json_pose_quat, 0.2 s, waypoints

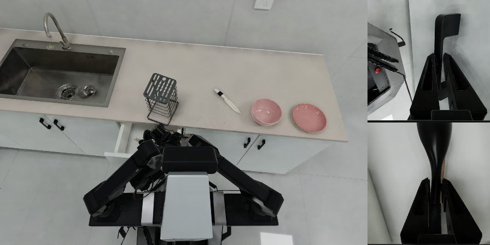R 335 160 -144, 22 51 -83, 94 -34 4, 12. L 191 206 -127, 56 17 -81, 83 -8 55, 8. Camera -134 22 988, 48 -2 -88, -1 -100 2
{"right": {"position": [0.335, 0.160, -0.144], "rotation": [0.150, -0.781, -0.553, -0.247], "gripper": 0.012}, "left": {"position": [0.191, 0.206, -0.127], "rotation": [0.141, 0.683, 0.664, 0.270], "gripper": 0.008}}

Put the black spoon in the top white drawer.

{"right": {"position": [0.336, 0.158, -0.161], "rotation": [0.155, -0.777, -0.558, -0.249], "gripper": 0.000}, "left": {"position": [0.190, 0.207, -0.130], "rotation": [0.135, 0.686, 0.664, 0.265], "gripper": 0.000}}
